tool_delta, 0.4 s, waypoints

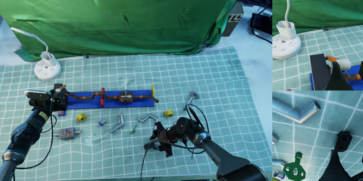R 95 853 150, -44 89 -11, 30 3 -95, 39. L -320 719 329, 12 46 88, 99 1 -14, 34. Camera 902, 1 90 43, 100 -2 0

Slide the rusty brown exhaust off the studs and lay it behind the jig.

R500500499499501500501 L490537473499500539500
